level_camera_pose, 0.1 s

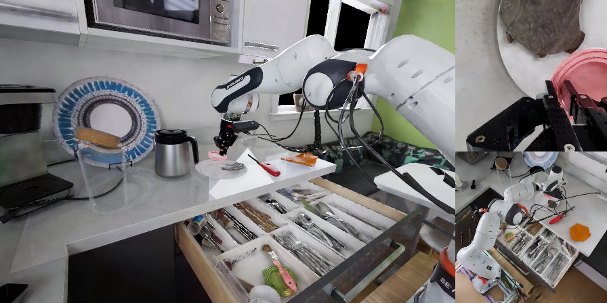R -8 313 969, -15 98 14, -70 0 -72, 15. Camera 378, 1 30 95, 100 -4 0
R498578492485598514430500428015

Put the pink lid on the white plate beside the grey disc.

R492582494482597514430497429000
